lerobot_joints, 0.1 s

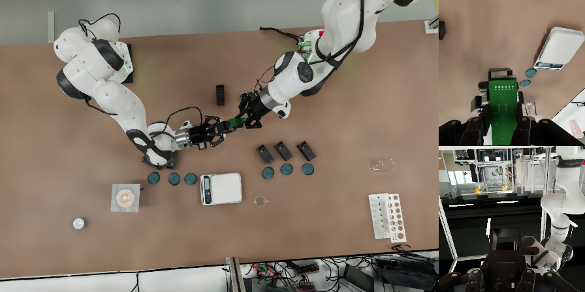R joints 21 31 12 -126 117 88 20, 369 19 268, -14 94 30, -99 -15 1, 41. L joints -57 -12 3 -142 -27 166 -131, 361 62 327, 26 -56 -78, 96 26 14, 35. Camera 584 -39 1525, -11 1 -99, 7 100 0
{"right_j1.pos": 21.2, "right_j2.pos": 31.4, "right_j3.pos": 11.9, "right_j4.pos": -126.2, "right_j5.pos": 116.5, "right_j6.pos": 88.2, "right_j7.pos": 19.6, "right_grip.pos": 47, "left_j1.pos": -57.1, "left_j2.pos": -12.0, "left_j3.pos": 2.9, "left_j4.pos": -142.5, "left_j5.pos": -27.3, "left_j6.pos": 165.5, "left_j7.pos": -131.5, "left_grip.pos": 39}

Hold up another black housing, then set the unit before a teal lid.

{"right_j1.pos": 21.2, "right_j2.pos": 31.4, "right_j3.pos": 11.9, "right_j4.pos": -126.2, "right_j5.pos": 116.5, "right_j6.pos": 88.2, "right_j7.pos": 19.6, "right_grip.pos": 1, "left_j1.pos": -57.2, "left_j2.pos": -11.5, "left_j3.pos": 2.7, "left_j4.pos": -142.7, "left_j5.pos": -27.4, "left_j6.pos": 166.3, "left_j7.pos": -131.9, "left_grip.pos": 0}
